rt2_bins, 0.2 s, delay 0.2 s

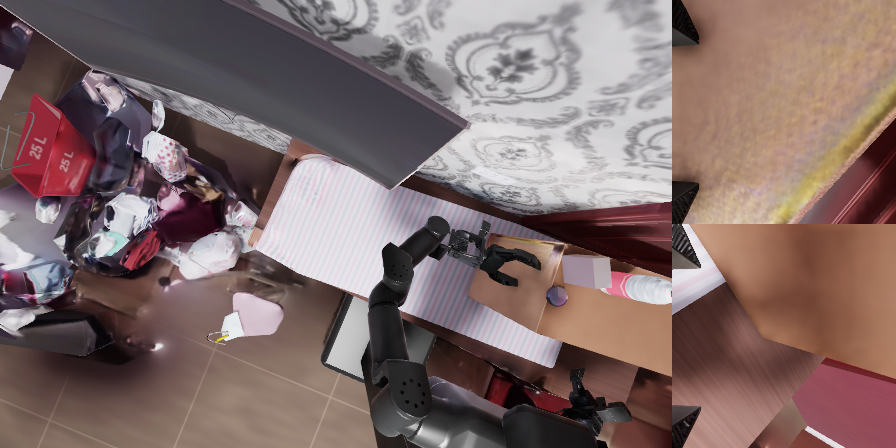R 171 -557 204, 54 -49 -69, -58 -81 13, 103. L 404 -127 383, -3 -100 9, 57 6 82, 103. Camera 270 483 1433, 4 2 -100, 40 -91 0

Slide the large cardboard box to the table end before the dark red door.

0 128 128 128 128 128 128 1 133 119 131 130 126 127 1
